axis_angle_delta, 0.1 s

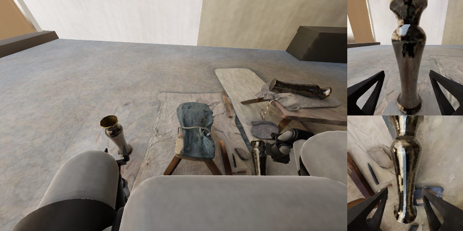R 373 -471 137, 13 -6 -99, -39 -92 0, 68. L 406 382 165, 96 22 18, 23 -97 0, 90. Base. Camera 64 60 784, 70 0 -71, 0 -100 1

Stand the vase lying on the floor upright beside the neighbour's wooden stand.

right position: -0.3 -0.1 -2.3; rotation: 0.37 0.92 -0.10 3.4; gripper: 9.0
left position: 0.0 0.0 0.0; rotation: 0.03 0.98 0.20 0.1; gripper: 9.0
base: 0.0 0.0 0.0
